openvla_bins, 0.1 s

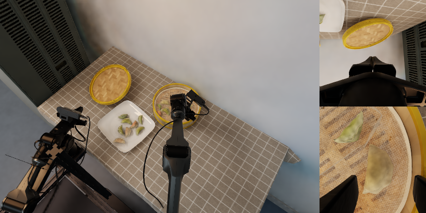R 139 36 1118, 27 28 92, 65 65 -39, 49. L -389 14 1052, 27 -58 77, -95 -31 11, 0. Camera 1061, 0 -52 -85

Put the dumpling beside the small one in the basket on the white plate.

128 129 131 127 128 128 129 128 128 128 128 128 128 0
